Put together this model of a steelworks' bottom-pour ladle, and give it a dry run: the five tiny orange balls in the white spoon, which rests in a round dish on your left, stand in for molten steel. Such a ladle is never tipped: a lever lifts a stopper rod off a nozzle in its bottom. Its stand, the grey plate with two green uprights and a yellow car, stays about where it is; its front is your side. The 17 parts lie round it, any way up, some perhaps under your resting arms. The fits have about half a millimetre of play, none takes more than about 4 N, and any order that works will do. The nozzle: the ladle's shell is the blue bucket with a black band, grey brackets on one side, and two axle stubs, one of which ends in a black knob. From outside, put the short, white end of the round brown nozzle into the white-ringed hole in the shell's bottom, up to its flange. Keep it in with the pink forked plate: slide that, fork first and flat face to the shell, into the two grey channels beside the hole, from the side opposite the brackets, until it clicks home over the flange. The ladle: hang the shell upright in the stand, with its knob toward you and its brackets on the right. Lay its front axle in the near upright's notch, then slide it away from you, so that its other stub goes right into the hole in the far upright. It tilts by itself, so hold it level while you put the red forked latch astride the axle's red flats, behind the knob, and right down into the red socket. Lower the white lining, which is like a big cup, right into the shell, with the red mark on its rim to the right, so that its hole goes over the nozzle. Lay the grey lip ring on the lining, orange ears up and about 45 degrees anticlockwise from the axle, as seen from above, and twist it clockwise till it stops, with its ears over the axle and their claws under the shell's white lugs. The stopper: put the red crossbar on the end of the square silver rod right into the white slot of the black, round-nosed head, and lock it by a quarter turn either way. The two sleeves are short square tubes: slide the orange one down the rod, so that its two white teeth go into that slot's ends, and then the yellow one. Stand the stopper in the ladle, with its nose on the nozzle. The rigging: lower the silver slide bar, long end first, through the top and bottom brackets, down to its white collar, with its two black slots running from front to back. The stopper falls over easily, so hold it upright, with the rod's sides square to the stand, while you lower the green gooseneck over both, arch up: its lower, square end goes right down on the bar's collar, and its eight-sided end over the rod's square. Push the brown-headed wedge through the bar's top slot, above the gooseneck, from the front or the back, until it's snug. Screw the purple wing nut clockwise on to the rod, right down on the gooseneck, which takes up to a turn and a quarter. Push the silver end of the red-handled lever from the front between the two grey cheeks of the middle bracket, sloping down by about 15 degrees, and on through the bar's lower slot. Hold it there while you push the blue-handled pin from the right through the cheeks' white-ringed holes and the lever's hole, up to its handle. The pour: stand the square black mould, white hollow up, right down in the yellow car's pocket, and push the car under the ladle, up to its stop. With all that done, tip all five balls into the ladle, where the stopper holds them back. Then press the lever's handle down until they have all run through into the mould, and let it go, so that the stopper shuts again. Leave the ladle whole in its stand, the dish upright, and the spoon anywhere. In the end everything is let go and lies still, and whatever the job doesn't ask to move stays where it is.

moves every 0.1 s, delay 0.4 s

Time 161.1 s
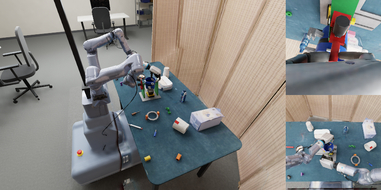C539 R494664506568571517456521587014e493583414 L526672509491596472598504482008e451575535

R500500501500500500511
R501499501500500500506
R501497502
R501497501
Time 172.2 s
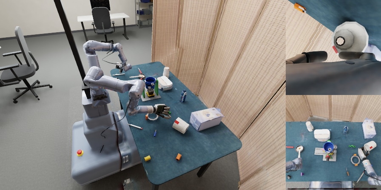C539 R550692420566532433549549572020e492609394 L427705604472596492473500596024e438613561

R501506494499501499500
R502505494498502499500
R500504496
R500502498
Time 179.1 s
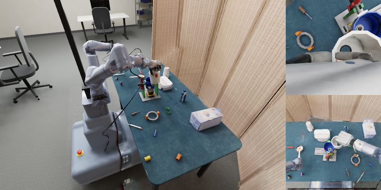C539 R519640487485599496521507597004e480564391 L427705604472596492473500596025e438613561

R493503517504500504500
R495501514503500504500
R496500511503500503500
R498502506
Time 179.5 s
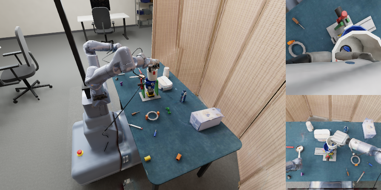C539 R515639495477597503520502598004e483567393 L427705604472596492473500596025e438613561

R499504502
R500506501
R499506502
R499505502
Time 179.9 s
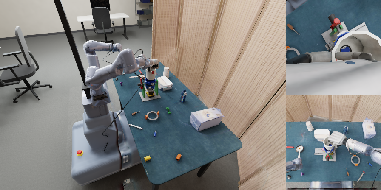C539 R513641500472596507520499598004e486570396 L427705604472596492473500596025e438613561

R500504501
hold
hold
R500498502
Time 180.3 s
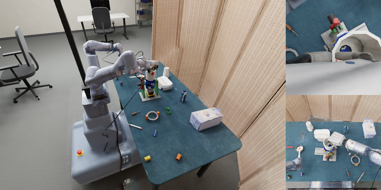C539 R513643500472596507520499598004e487573396 L427705604472596492473500596025e438613561

R500498502
R500498501
hold
hold
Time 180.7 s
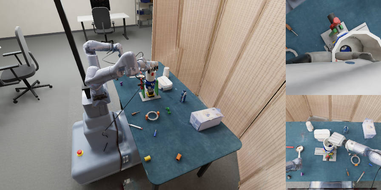C539 R513645500472596507520499598004e487573396 L427705604472596492473500596025e438613561

hold
hold
R500500502499502500500
R501500504499504500500
R501500502499503500500
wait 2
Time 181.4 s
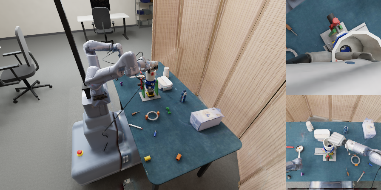C539 R513644500472596507521499598004e487573396 L427705604472596492473500596025e438613561

hold
R500504500
R500507500
R499508500
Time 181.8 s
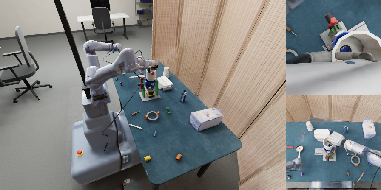C539 R513644501473596507523500597004e486570399 L427705604472596492473500596025e438613561

R499505499
R500506499
R500508500
R499506500
